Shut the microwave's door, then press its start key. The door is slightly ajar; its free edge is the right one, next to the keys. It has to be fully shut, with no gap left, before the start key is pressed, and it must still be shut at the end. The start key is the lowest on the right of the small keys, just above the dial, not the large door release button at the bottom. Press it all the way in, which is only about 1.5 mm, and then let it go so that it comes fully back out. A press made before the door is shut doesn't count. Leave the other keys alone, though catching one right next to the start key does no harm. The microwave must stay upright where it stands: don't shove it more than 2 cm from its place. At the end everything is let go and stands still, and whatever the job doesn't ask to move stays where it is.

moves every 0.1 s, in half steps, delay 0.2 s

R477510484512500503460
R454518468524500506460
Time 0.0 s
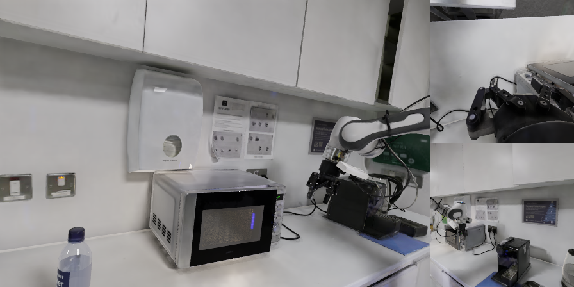C505 R606569477476597498412477459087e697485386

R453518464524500506460
R448520452528500506460
R446518450532500507460
R440520449538500507460
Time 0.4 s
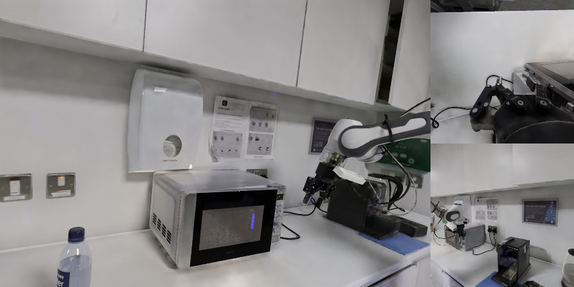C505 R598572474473596507413479456058e696486384

R457516458530502504460
R457518460530502506460
R453518464532502507470
R441520461537500509479
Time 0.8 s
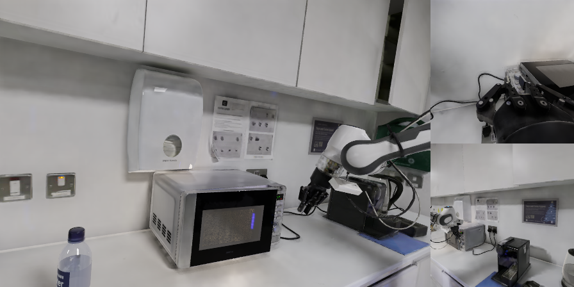C505 R589576467470593520414483452021e696486380

R454516468530500506488
R452520474530502506500
R445520482532502507500
R432522478536502507500
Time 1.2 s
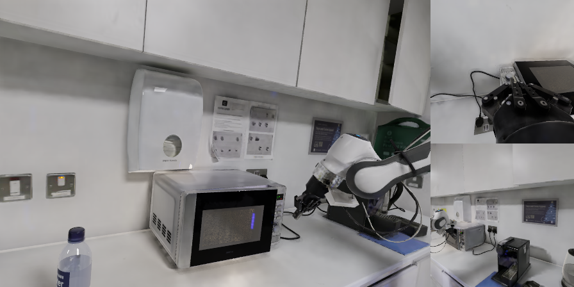C505 R580579460467588534415487449000e693487376

R445520482526502506500
R439522487532500507500
R432520495539500509500
R446514502533500509500
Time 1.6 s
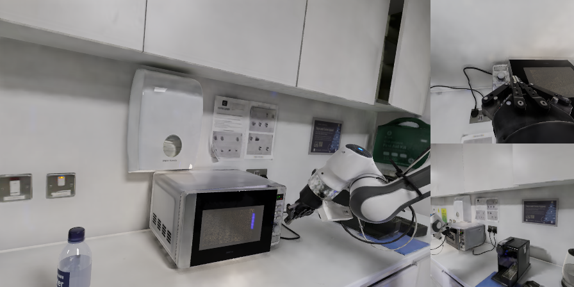C505 R570582455464581547415493448000e685489371

R453510508532502507500
R456498519530502506500
R460490527526502504500
R466488529518502501500
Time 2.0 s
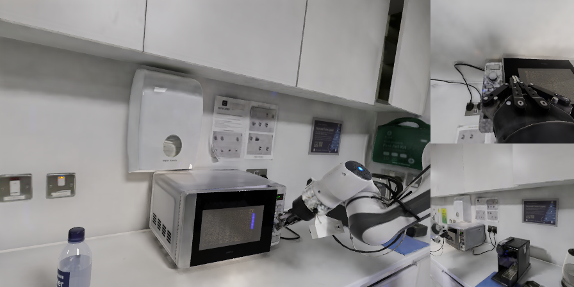C505 R563587454460572557416497446000e675493366

R474486530512502501500
R476484526508502503500
R478486524506502502500
R478488522
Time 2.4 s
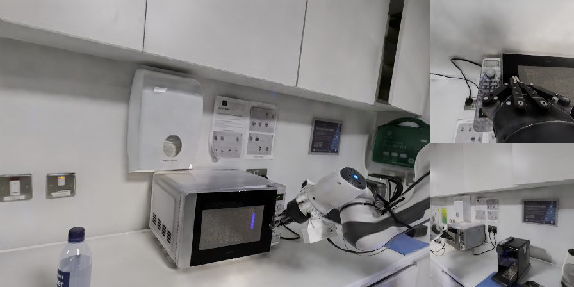C505 R559587457461569561415500447000e669496362

R478490520
R478490520
R478490520
R478490520
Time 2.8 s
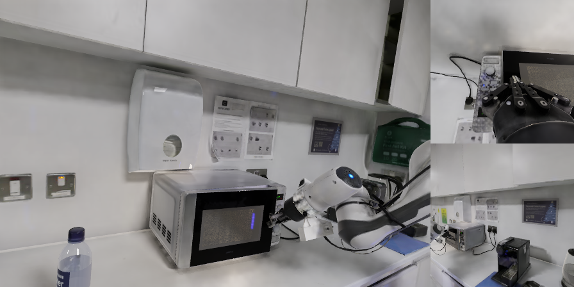C505 R558586460461568562415500447000e666496363

R478490522
R476488526
R476486530
R475484532
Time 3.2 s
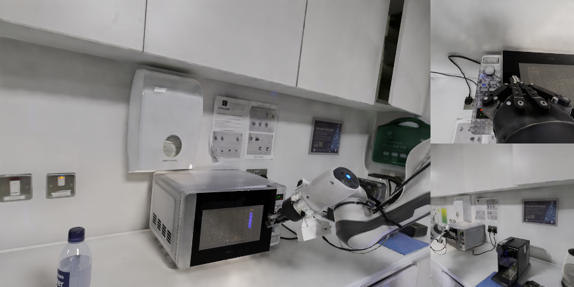C505 R557587461462568562415501447000e665497363

R475482534
R473482536
R473480538
R473480540
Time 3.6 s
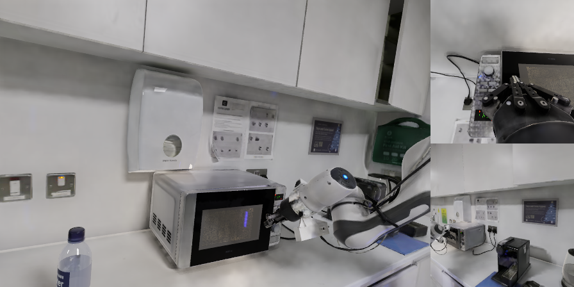C505 R556588462462568562415501447000e663497364

R473478542
R473478540
R475478536
R478478530
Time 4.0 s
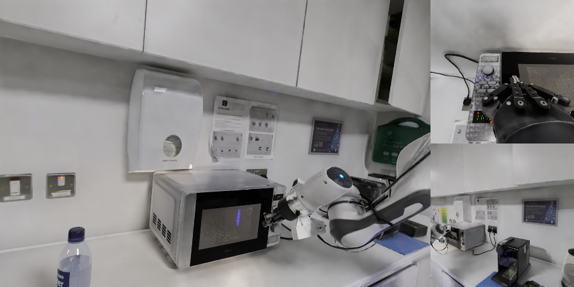C505 R555588464462568562415500448000e661497366

R482478525
R482478523
R484478521
R484480519
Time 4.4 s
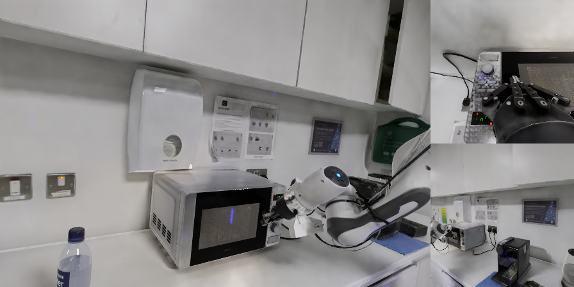C505 R554588466462569562415500448000e660497368

R484480519
R486480519
R486480519
R486478519
R486478519
R486478519
R486478519
R486478519
R502480498
R520480478
R546482482
R573492486
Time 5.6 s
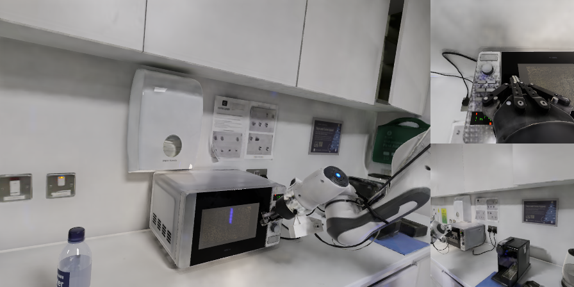C505 R553587465461568562415500447000e661496367

R594510502
R603518516
R589518517
R576516522
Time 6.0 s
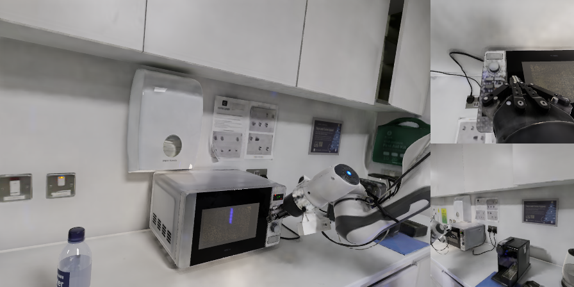C505 R562585467460567563415499447000e666495366

R563514521
R551514516
R539514513
R529514510
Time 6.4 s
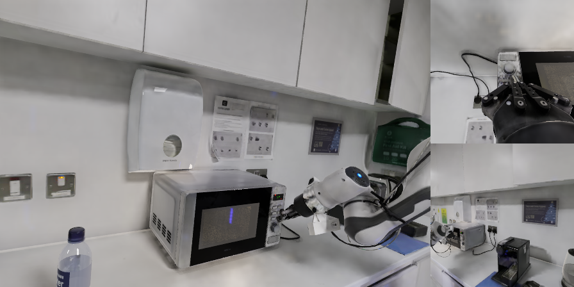C505 R571586472461567563415499448000e668494366

R517514509
R507514511
R504514506
R498514504
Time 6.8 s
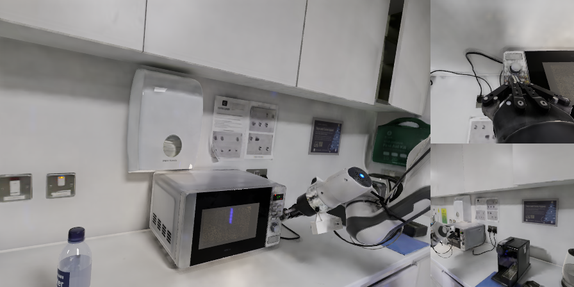C505 R574586476461566564414499448000e667494367

R492512503
R490512501
R490510501
R492510499
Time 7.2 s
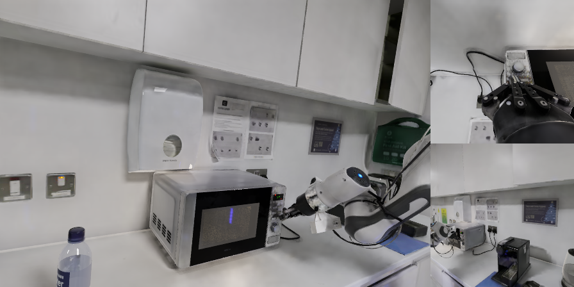C505 R573586478461566564414500448000e666494369

R492510501
R494508502
R500500500500500500500
hold
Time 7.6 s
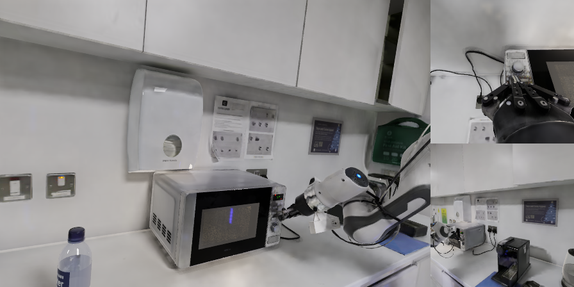C505 R573586478461566564415500448000e667494369

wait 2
R512498481
R523498462
R535490445500500500540
R543488435500500498540
R549488438500502496540
R546490450500504496540
R548476452500506496540
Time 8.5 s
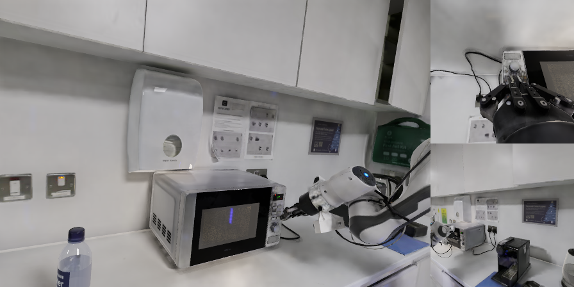C505 R575583471458566563416498446019e673493366

R550464452500506496540
R543472459500504494540
R537486469500504494540
R532502478500504494534
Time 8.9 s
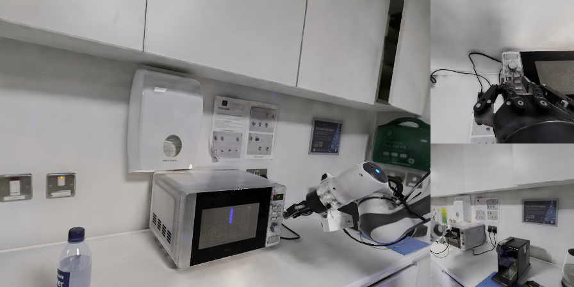C505 R578578466458565563415498447054e681493361

R529512486498504494525
R525516488498504496516
R523516488496504496508
R519512487
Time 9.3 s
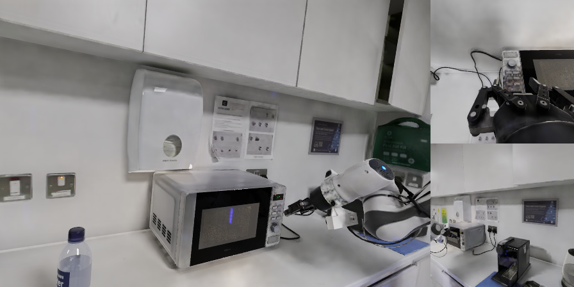C505 R579576465459565564415499447088e685494359

R513506491
R506500496
R502500500
hold
